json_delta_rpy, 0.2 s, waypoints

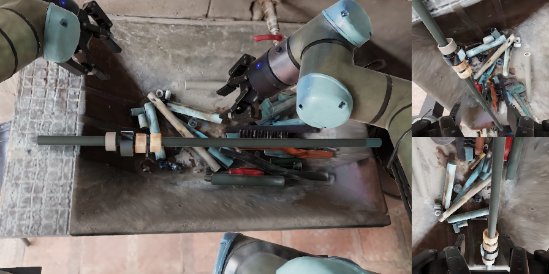R 379 -150 278, 1 47 -88, -100 1 0, 52. L 443 82 325, -22 -61 -76, 94 -34 0, 62. Camera 6 -3 989, 38 -13 -91, -5 -99 12

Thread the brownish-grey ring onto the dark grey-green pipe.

{"right": {"position": {"x": 6.5, "y": -4.3, "z": 22.0}, "rotation": {"roll": 0.0, "pitch": -0.1, "yaw": 0.2}}, "left": {"rotation": {"roll": -0.2, "pitch": 0.0, "yaw": 0.0}}}
